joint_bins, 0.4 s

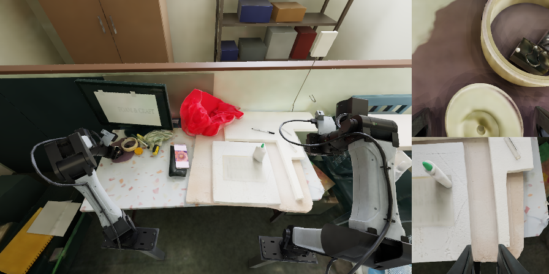R joints -12 76 97 -85 -6 -11, 270 -348 319, 46 1 -89, 1 -100 -1, 21. L joints 39 125 81 -25 28 49, 416 542 19, 55 -17 -82, -27 -96 2, 80. Camera -122 6 814, 65 3 -76, 6 -100 1

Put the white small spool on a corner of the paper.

128 128 128 128 128 128 56 128 128 128 128 128 128 208
